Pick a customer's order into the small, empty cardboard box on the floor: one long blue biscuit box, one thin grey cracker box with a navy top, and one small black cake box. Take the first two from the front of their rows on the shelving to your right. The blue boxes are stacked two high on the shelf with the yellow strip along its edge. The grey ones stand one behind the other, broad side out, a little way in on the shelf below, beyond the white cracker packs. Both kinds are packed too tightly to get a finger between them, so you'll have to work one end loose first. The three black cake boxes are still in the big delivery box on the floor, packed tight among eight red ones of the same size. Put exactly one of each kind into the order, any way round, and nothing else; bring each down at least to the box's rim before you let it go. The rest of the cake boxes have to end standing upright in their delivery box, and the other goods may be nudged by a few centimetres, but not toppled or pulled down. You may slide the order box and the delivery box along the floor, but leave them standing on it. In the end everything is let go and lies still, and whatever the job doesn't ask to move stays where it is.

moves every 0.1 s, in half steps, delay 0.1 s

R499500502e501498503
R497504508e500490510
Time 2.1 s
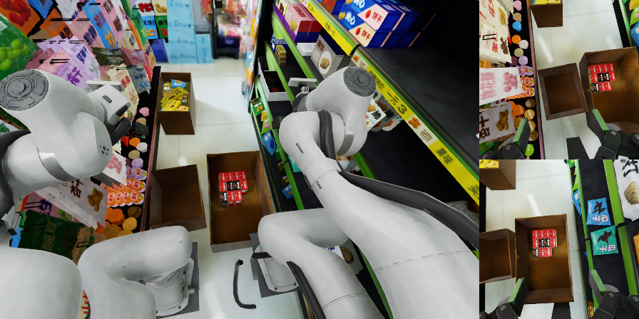C556 R552626377491588546599501517087e565581227 L418623357493587548599500515087e458581211

R492508519497500501500e503478521
R487512530e502464536
R482514541496502502500e505454547
R479520546496502502500e502452554
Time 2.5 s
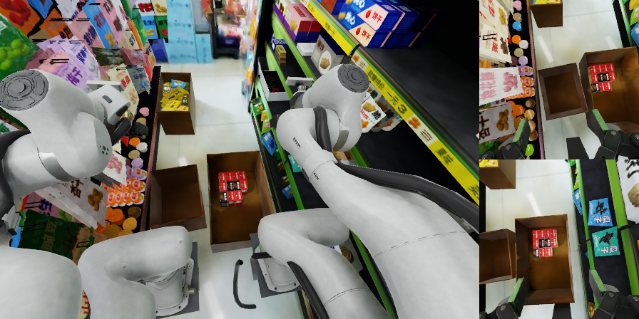C556 R550627381491589545599502516087e565577232 L418623357493587548599500515087e458581211

R475528551494502501500e501446566
R468534558494502501500e498442578
R465542563494502501500e495442589
R460552567493502500500e492444601
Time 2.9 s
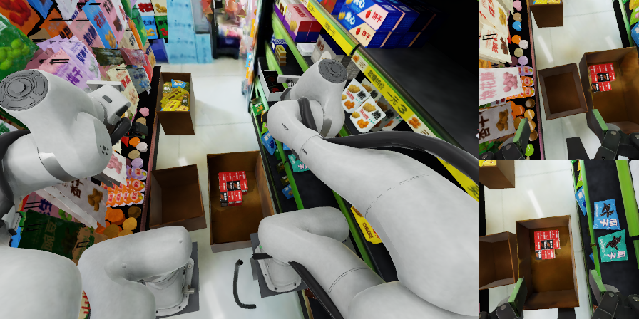C556 R545634391491590542599503515087e565567246 L418623357493587548599500515087e458581211

R454562571493502500500e487448612
R449572572493502500500e480454622
R446586569493502500500e473464629
R442598564493502500500e467474635
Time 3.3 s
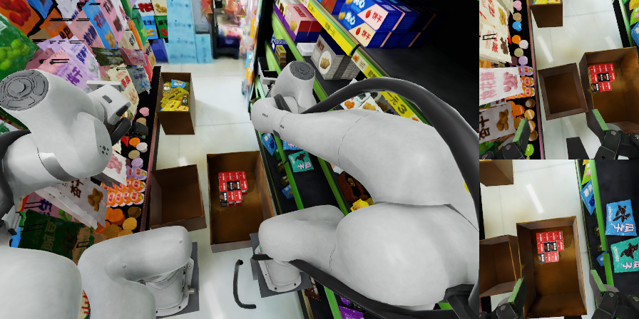C556 R536648405491593536599504513087e561557269 L418623357493587548599500515087e458581211

R434608562493500500500e461486640
R432620553493500500500e454500643
R433632546493502500500e447514643
R433642534494502498500e440528638
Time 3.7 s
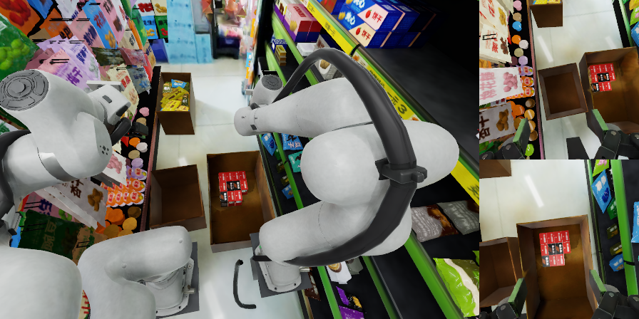C556 R522673416492595531599504513087e553555298 L418623357493587548599500515087e458581211

R433650524494500498500e435544635
R437656511492500497500e431558627
R441662498492500497500e427572618
R447666486494500498500e430584607
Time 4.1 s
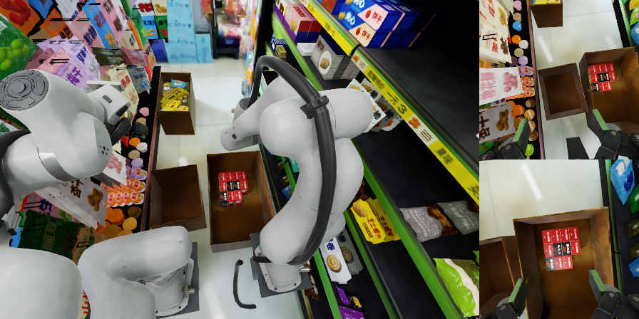C556 R509705418494597525599503512087e539565325 L418623357493587548599500515087e458581211

R454666471496500499500e430594595
R460664459494500498500e432600582
R467660449494502498500e434606569
R474654442494502498500e437612557
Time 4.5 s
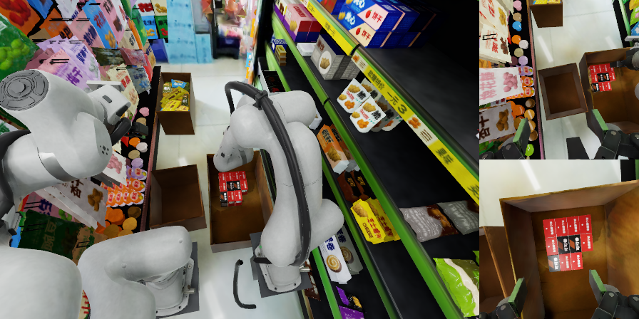C556 R500740410495598519599502512087e525584344 L418623357493587548599500515087e458581211

R484648434496500499500e444612544
R491638428496500499500e450610534
R499626427497500498500e455606523
R506614427497500498500e462600513
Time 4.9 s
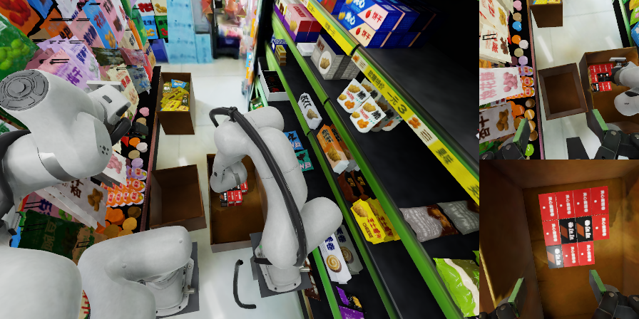C556 R498771395497599515599502512087e514607353 L418623357493587548599500515087e458581211

R509600429497500498500e468592505
R513588434e474584502
R515574442498500499500e479574498
R513562449e483562496
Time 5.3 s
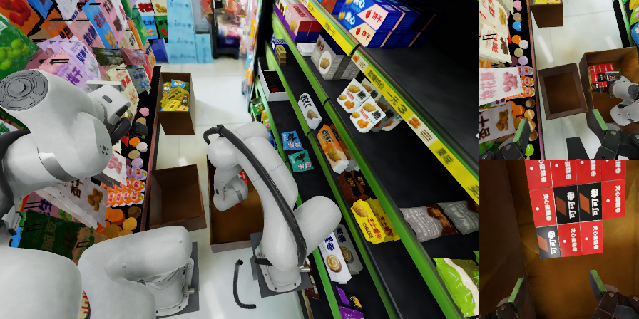C556 R501791379498599512599500512087e508626354 L418623357493587548599500515087e458581211

R511546459497500501500e489548495
R509532472e493534496
R506518485e495518497
R499506497e498506499
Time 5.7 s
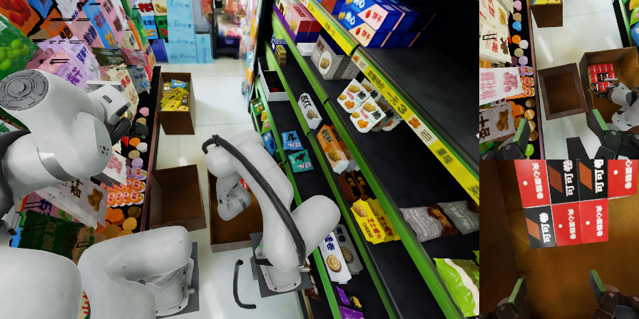C556 R503800371498599510599500512087e506635353 L418623357493587548599500515087e458581211

hold
hold
hold
hold
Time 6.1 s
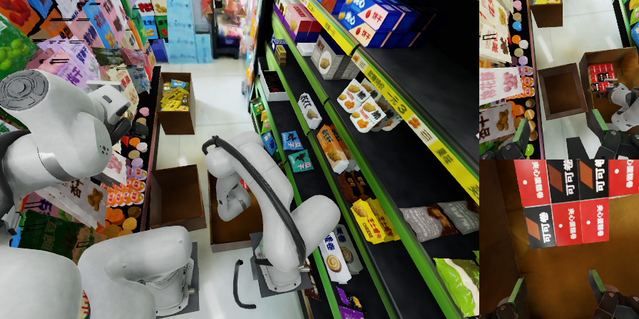C556 R503801371498599511599501512087e505637353 L418623357493587548599500515087e458581211

R491528499
R483558500
R476580503
R483556503
R488548504
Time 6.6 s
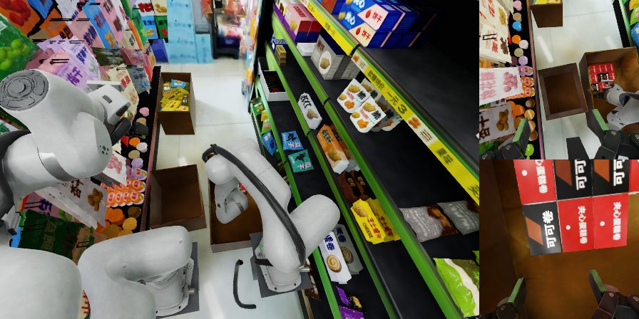C556 R500811371498599511599501512087e505646352 L418623357493587548599500515087e458581211

R492554504
R491576503
R492558502
R492546512
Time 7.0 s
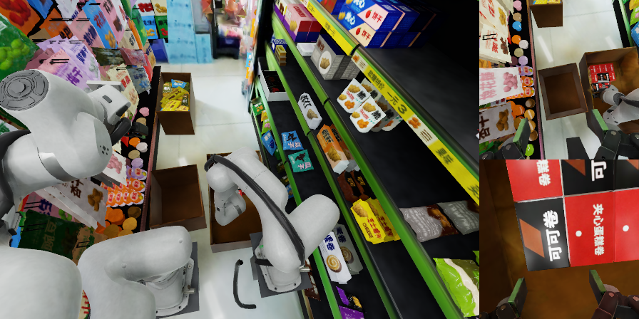C556 R498823371498599510599501512087e505657349 L418623357493587548599500515087e458581211

R491542520
R496536517
R498520521
R497500529
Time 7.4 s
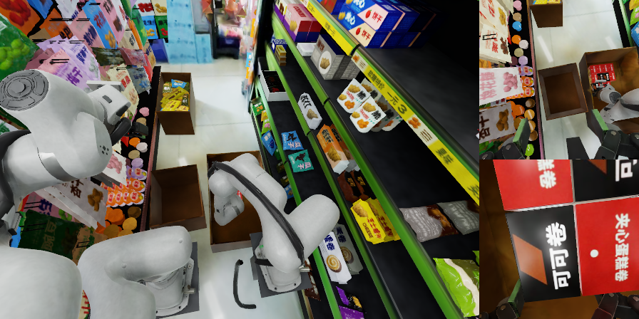C556 R497830373498599511599500512087e507664348 L418623357493587548599500515087e458581211

R495496528
R497500522
R498502518
R495502521
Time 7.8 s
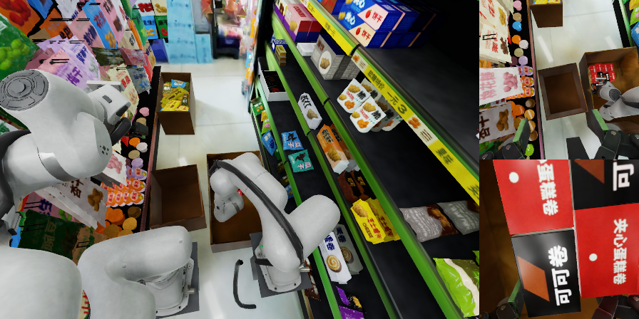C556 R496830378498599511599500512087e508664349 L418623357493587548599500515087e458581211

R499502516
R501490503498500499460
R497476493498500499460
R497478493498500499460
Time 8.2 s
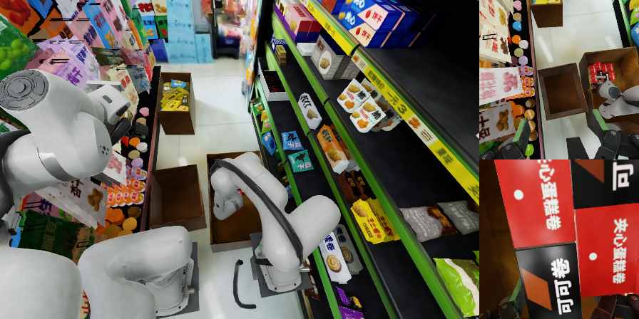C556 R496829380499599510599500512080e509664349 L418623357493587548599500515087e458581211

R498488496500500500460
R503502499500500500460
R502502501502500501460
R501500503500500500460
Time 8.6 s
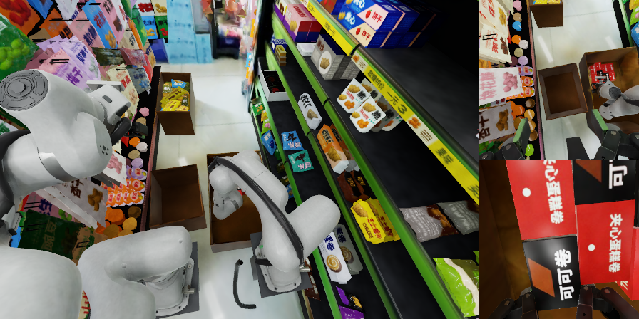C556 R495827380499600510599500512046e508661350 L418623357493587548599500515087e458581211

R502502501500500500460
R502502501500500500460
R502502501500500500460
R502470497 L500460500
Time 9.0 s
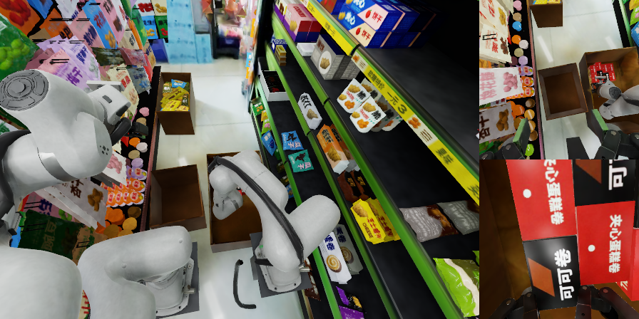C556 R495827380499600510599500512044e507659350 L418623357493587548599500515087e458581211

R503440492 L500420500
R501402488 L501394498
R500386486 L503402499
R498382484 L503410502
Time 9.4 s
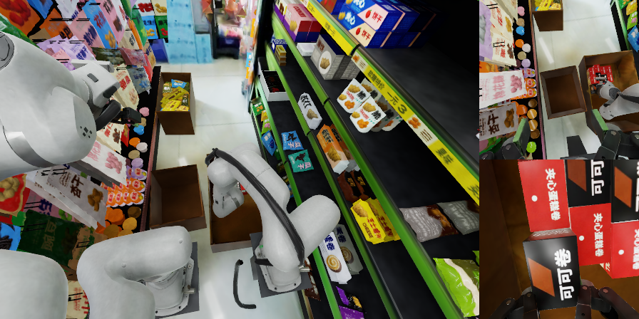C556 R496814379499599510599500512044e506648352 L418607357493587549599500515087e457579213

R500380483 L502406501
R500396486 L502444501
R501414488 L502484501
R502428489 L503510502
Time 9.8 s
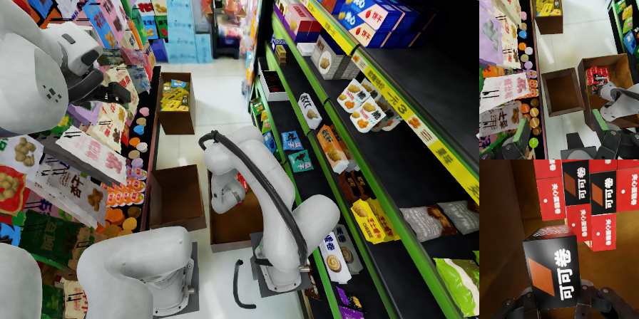C556 R495792377498599510599500512044e505626352 L418593357493587548599500515087e456576216

R501450491
R501444491
R501436491
R502420489
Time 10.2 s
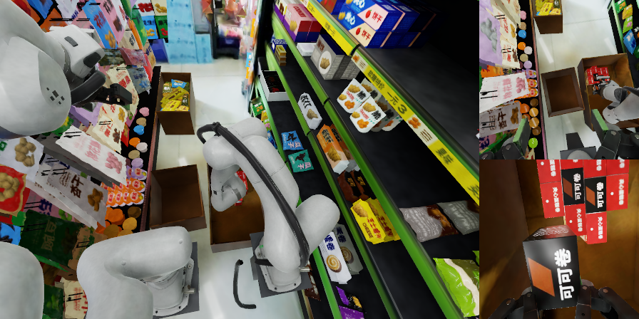C556 R495781377498599510599500512044e505615350 L418593357493587548599500515087e456576216

R502440489
R502446489
R501442491
R500424490
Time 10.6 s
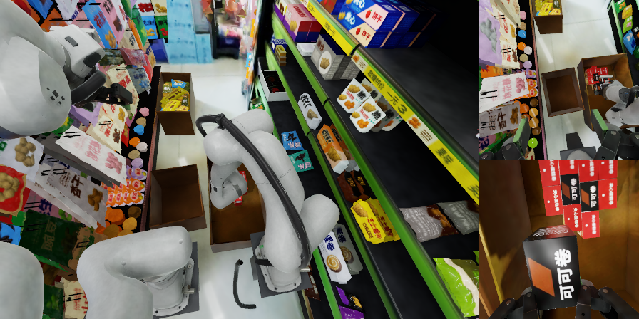C556 R495769376498599510599500512044e508603346 L418593357493587548599500515087e456576216

R501438488
R502456489
R503466492
R502460494
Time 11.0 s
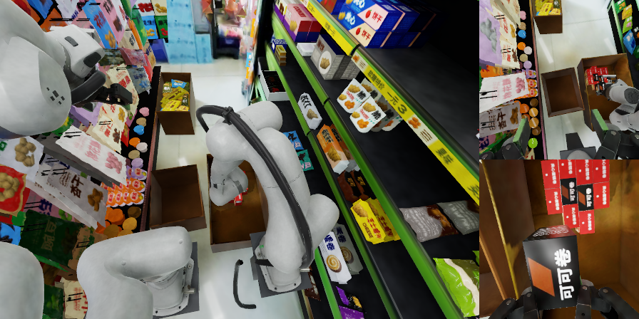C556 R495758375498599510599500512044e510592341 L418593357493587548599500515087e456576216

R502464494
R503474492
R502480494
R500480493
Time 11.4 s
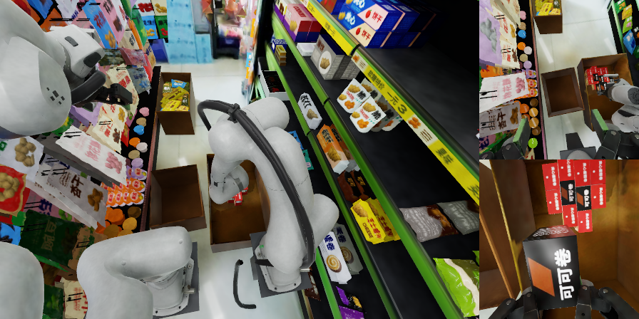C556 R495752375498599510599500512044e513587338 L418593357493587548599500515087e456576216

R500480493
R502482494
R502482494
R502486494
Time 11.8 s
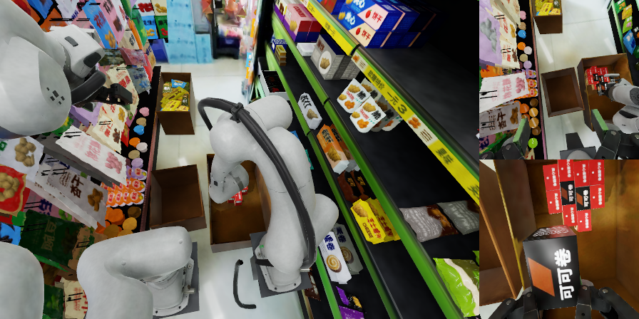C556 R495749374499599510599500512044e514584336 L418593357493587548599500515087e456576216

R502490494
R502496494
R501498496
R501498496
R501498496
R501498498
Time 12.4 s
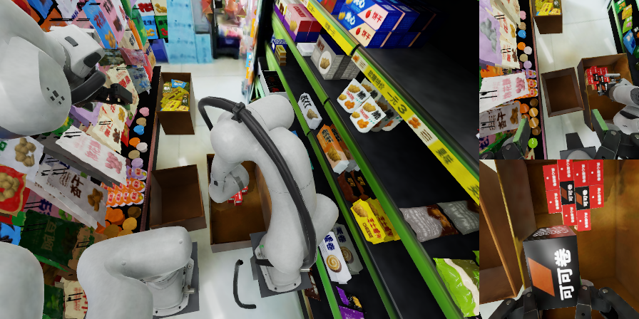C556 R495748374499600510599500512044e514583335 L418593357493587548599500515087e456576216

R501496498
hold
hold
hold
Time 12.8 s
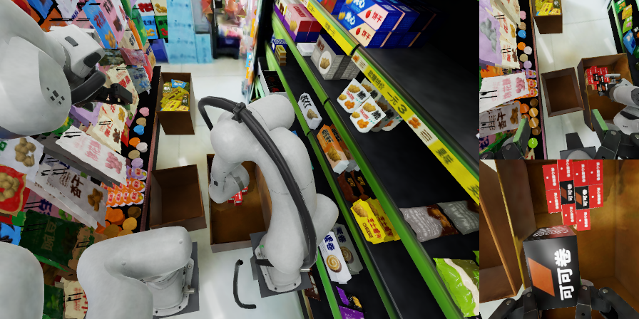C556 R495747374499600510599500512044e514582335 L418593357493587548599500515087e456576216

hold
R482504502e491504496
R431508502499498502490e471514490
R362516493496494502490e449526480
R307520478496492502490e429538469
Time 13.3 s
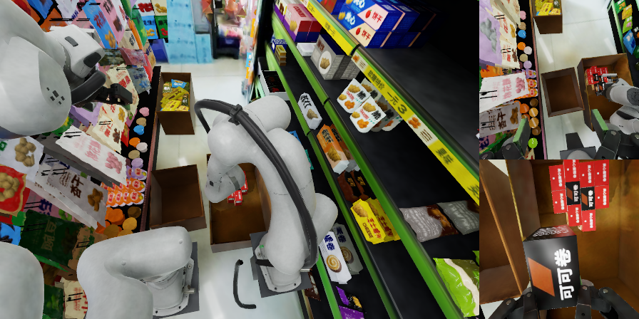C556 R486748374498600509599501514044e510584333 L418593357493587548599500515087e456576216

R285518461498494499490e422544459
R284514441499494497490e424548451
R295508424502494497490e429546445
R323502416502494497490e441544445
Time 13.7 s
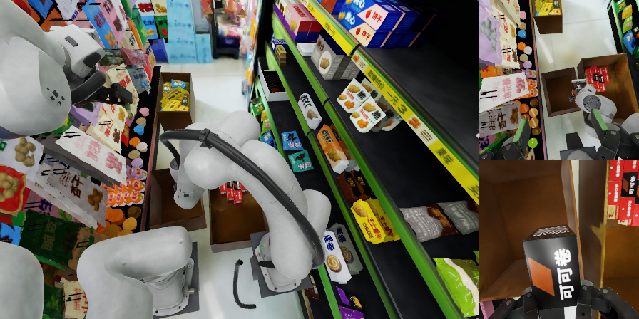C556 R441750362497600508598502520044e496592324 L418593357493587548599500515087e456576216

R371500430504496498490e457534456
R426500459e477522477
R475502490e492510497
R501504506
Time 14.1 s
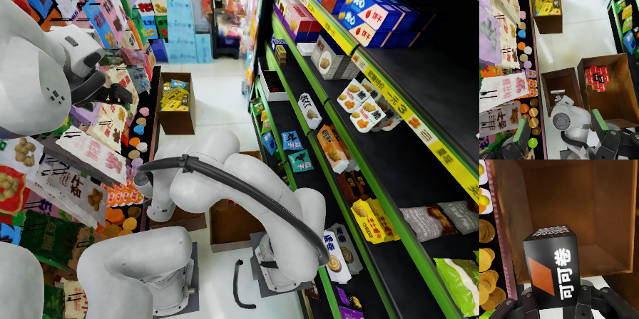C556 R417750349497599510597500522044e487597315 L418593357493587548599500515087e456576216

R503502507
hold
hold
hold
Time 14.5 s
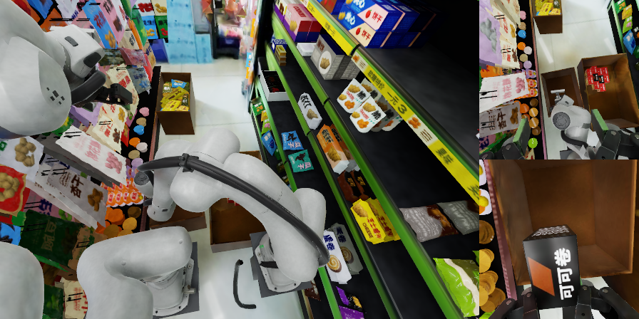C556 R418750349498599510597500522044e487598315 L418593357493587548599500515087e456576216

hold
hold
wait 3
R497508501e496508499
R488534507e483532503
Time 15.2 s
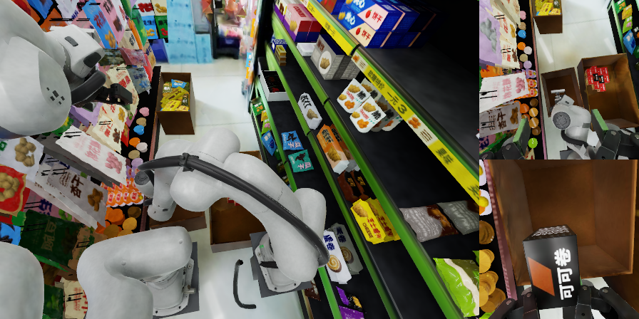C556 R418750350497599510598500522044e487599316 L418593357493587548599500515087e456576216

R475570512e470568509
R467606516e462606513
R467630516e462630513
R474646514e472646510
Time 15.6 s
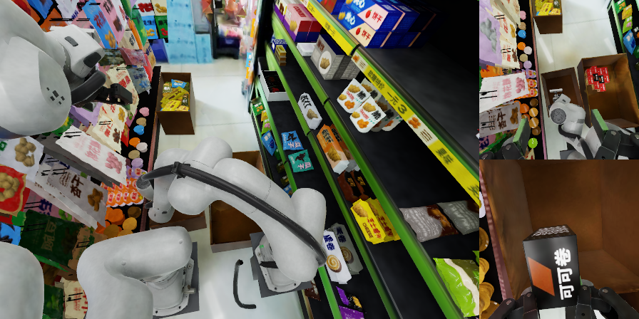C556 R414767352498600510598500522044e482614318 L418593357493587548599500515087e456576216

R483656508e482656505
R496658502e498660499
R508650496e512652493
R517634492e521636490
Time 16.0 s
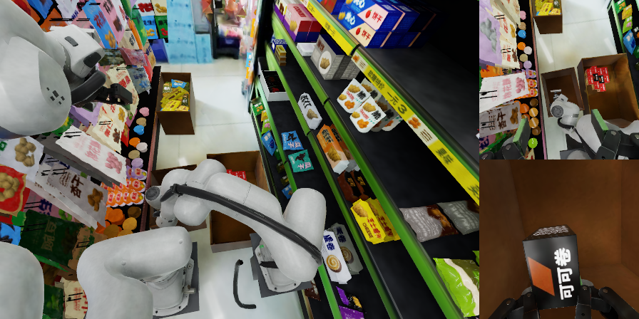C556 R413799352498600509598500522044e480644319 L418593357493587548599500515087e456576216

R521610490e527614489
R518582491e525584488
R511544495e517548492
R500512500e505516496
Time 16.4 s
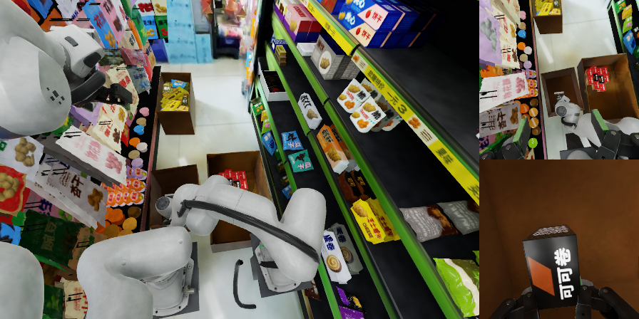C556 R418821349497600510598500522044e484666317 L418593357493587548599500515087e456576216

R496496502
R499496502
hold
hold
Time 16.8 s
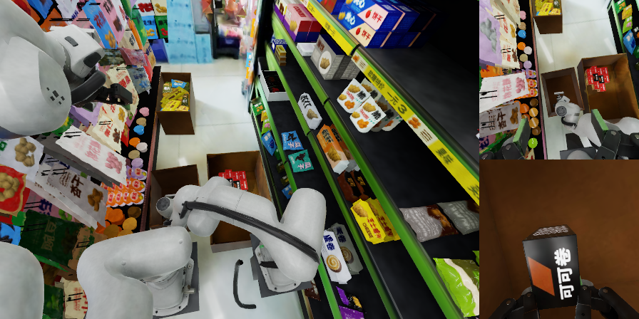C556 R418822350497599510598501522044e485668317 L418593357493587548599500515087e456576216

R500504500
R500508500
R500508500501500498528
R500504500501500498528
R498500499500500500528
R498500499500500500521
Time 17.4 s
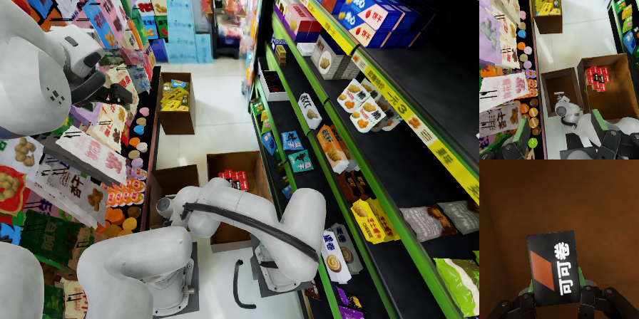C556 R418823350498599510598500522056e485668316 L418593357493587548599500515087e456576216

R500452500500500500512
R500404500
R503368499
R508374496
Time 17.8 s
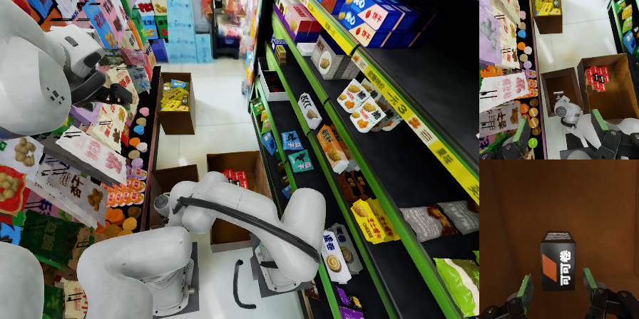C556 R417810350497599510598500522072e482656318 L418593357493587548599500515087e456576216

R511390495
R509390497
R506386499
R504390498
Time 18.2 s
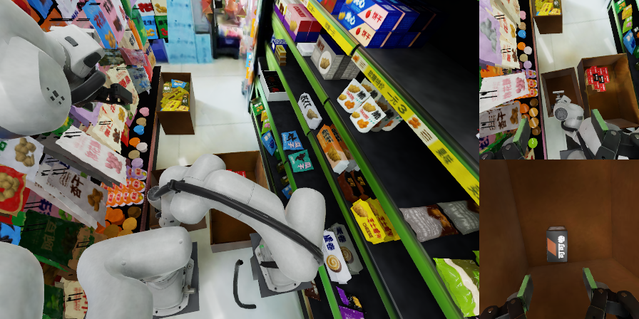C556 R417786350497599510598500522072e479630318 L418593357493587548599500515087e456576216

R506406499500500500506
R506416499500500500506
R504426501498498499514
R502432504499498497509
